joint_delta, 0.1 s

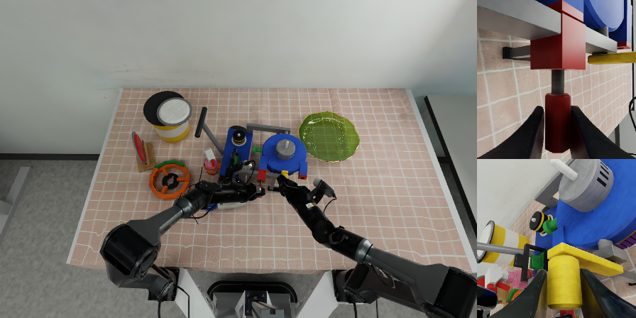R joints 53 69 -30 73 -27 -2, 283 -89 188, 82 38 -42, -9 -63 -77, 24. L joints -32 91 -47 -90 30 40, 267 -15 122, 23 -77 -60, -10 -63 77, 18. Camera -42 36 947, 47 2 -88, 1 -100 -2

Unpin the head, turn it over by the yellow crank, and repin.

R500500500500500500476 L488482521493490502482
